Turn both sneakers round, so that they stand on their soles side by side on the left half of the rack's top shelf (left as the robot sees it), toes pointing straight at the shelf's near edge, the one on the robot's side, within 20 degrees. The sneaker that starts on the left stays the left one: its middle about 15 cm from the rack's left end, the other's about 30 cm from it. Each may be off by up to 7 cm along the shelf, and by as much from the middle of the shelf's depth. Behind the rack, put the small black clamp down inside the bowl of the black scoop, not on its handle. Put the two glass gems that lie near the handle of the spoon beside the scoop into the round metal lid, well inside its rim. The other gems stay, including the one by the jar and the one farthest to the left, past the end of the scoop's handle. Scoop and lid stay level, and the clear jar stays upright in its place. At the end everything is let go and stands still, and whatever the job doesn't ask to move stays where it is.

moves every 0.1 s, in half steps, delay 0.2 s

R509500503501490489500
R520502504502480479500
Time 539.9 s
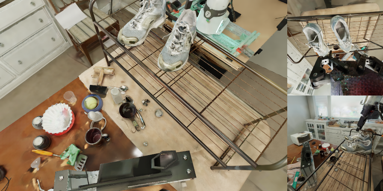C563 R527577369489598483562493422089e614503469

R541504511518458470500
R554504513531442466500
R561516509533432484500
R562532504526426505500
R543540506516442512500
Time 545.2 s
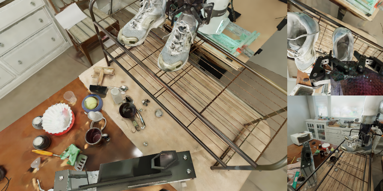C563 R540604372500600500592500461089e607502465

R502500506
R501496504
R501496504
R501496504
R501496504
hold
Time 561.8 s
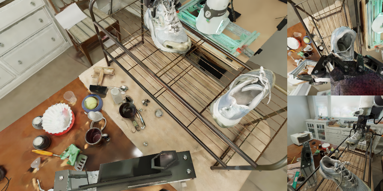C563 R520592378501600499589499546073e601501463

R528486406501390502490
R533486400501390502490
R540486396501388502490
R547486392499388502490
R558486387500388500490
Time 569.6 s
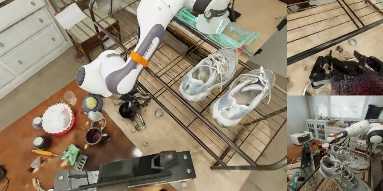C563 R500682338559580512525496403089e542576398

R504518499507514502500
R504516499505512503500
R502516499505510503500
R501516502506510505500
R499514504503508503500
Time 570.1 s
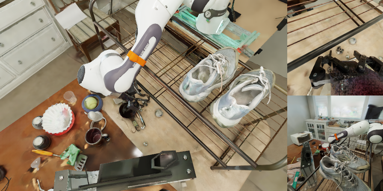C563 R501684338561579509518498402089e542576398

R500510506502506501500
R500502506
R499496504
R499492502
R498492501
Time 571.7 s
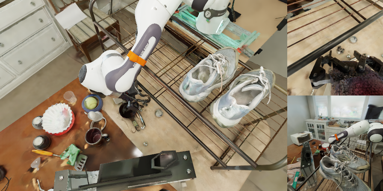C563 R501686338561579508513500401089e542575399

R523518501511508503460
R526516503511508503460
R522514504511508501471
R518510505511508501481
R514510506509508502492
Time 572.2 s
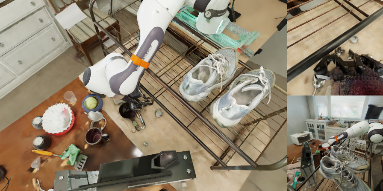C563 R504689338560579509510504401049e543575397

R512510505509508502500
R509510503507506502500
R507512502505504503500
R502508501
R502506501
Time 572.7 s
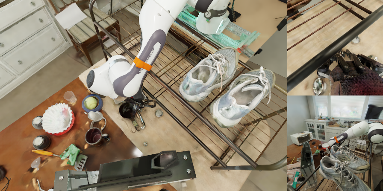C563 R506691339560579511506509401036e544575397

hold
hold
hold
hold
R498498501502502501464
R498498501500502500464
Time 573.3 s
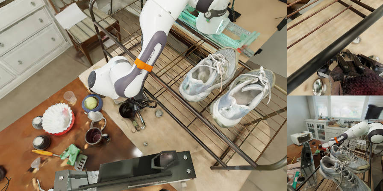C563 R507692339560579511506509401036e544575396

R500498500500502500467
R500498500499502498478
R501498498499502498487
R503498497499502498487
R498488492499500498487
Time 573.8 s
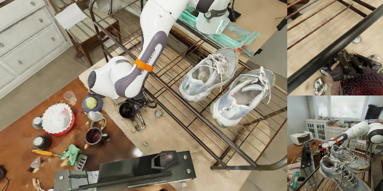C563 R506693339559580512505510401013e544575396

R493478490
R476450482501500504490
R463426474502500508490
R443412465500504515490
R430408461498506521490
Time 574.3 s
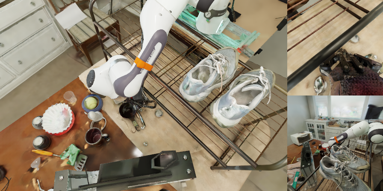C563 R505690338558581510504510401013e544574396

R415430461500510527490
R404454458501512531490
R407492461503516530490
R412522464504516528490
R432540475506514521490
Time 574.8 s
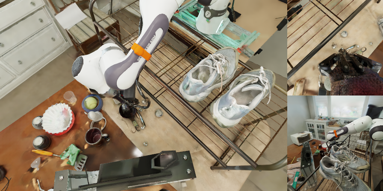C563 R492675330547588504495507400013e545569397

R448550480505510517490
R463544488505506511490
R471534494502502508490
R476522497
R479516500
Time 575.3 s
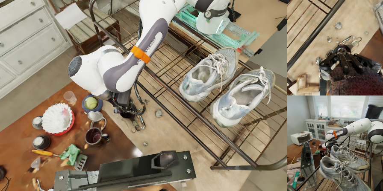C563 R484678325539592501484508402013e544573396

R481512499
R484514501
R485510498
R488504493
R492494486
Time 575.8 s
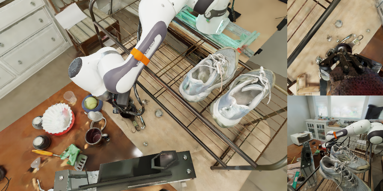C563 R482680326538593502484509402013e543576397

R496488487
R499486490
R503490497
R505494503
R506498507
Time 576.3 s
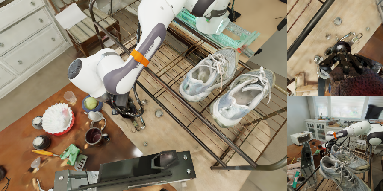C563 R480680325536593502485508401013e543579397

R506500507
R506500505
R503500503
hold
hold
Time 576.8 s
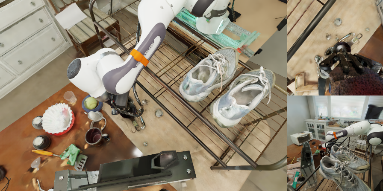C563 R481680325537593502485508402013e543579397

hold
R506514500501498498490
R513524500
R510528499e498522501
R508530498499498498490
R503528495
R500524494
R496524493496498501490
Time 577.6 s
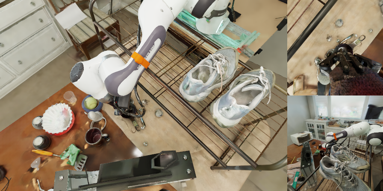C563 R484683326539592504486510401013e543580397

R495522491
R493522490
R490524488
R488518487e495534506
R488514487495498504490
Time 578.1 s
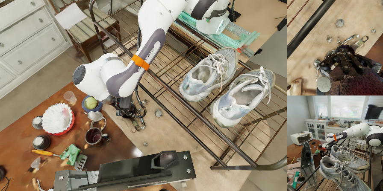C563 R485686326541591504486511402013e542582397

R486510488495498504490
R486508488
R486508489
R489506491
R491506492
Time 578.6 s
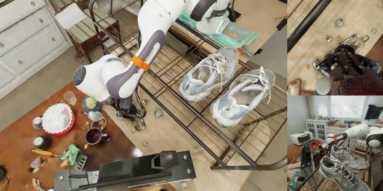C563 R485688326541591503486510401013e542584398

R492506494
R494504495
R495502497
R498502499
hold
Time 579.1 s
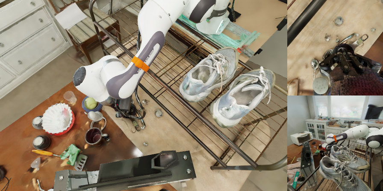C563 R484688325540592503486509401013e542586398

hold
hold
hold
R502498501500500500526
R502498501500500500526
R502498501500500500525
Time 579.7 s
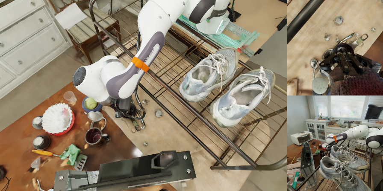C563 R483689325539592502487508401013e542586398

R503498503502500499516
R503498503502500499506
R503498503
R503498503
R503498503
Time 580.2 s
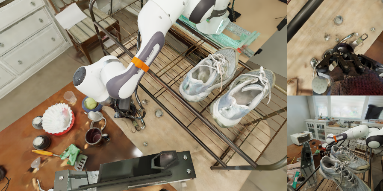C563 R483689325539592502487508401038e542586398

R503498503
R505498503
R505498503
R504498501
R502496501
R502496499
R506488505499496498500
R509478510499492496500
R530464518495482491500
R549450525492472486500
R573462526490460482500
R590478527490454482500
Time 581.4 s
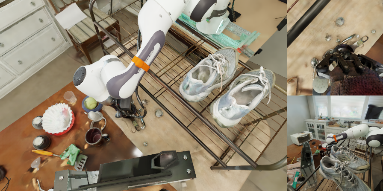C563 R485687326540591503492507401038e542583397

R580508524492456488500
R565534520493462492500
R538538514495472497500
R515536508494482500500
R499522502494490502500
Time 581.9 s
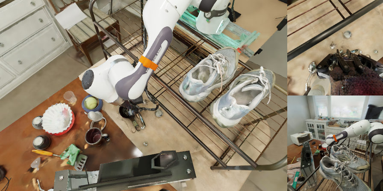C563 R499686329547588511517503402038e546574395

R489514499495496504500
R486508496495498504500
R486508494
R486506494
R486506494
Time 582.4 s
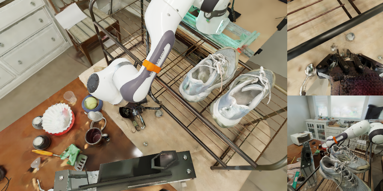C563 R501689330547587513523502403038e547574394

R488506495
R491506498
R494504500
R498504501
R500504500
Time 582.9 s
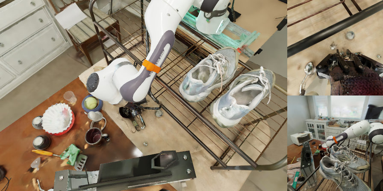C563 R499689330545588512523501403038e546574394

R501504498
R501504498
hold
hold
hold
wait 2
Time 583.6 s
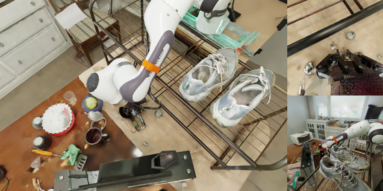C563 R499690330546588511523500403038e546574394

hold
R501506498501502502500
R505512494499504502500
R507518496499506502500
R511520497499506502500
R512516498501506502500
R510514499501506502500
R508514498502506499500
R508510498502506499500
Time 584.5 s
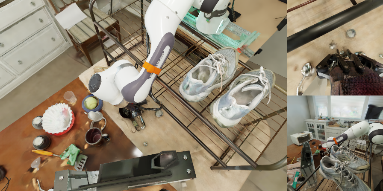C563 R499693329544589510522499403038e546575394

R508508498502506499500
R507504496502506499500
R507500494500506500500
R507500494500506500500
R507498494
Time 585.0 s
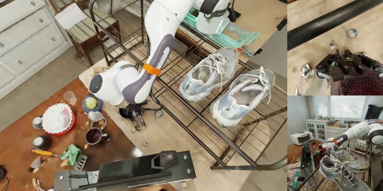C563 R500695330544589510522500403038e546575394

R507498496
R505498496
R504500499
hold
hold
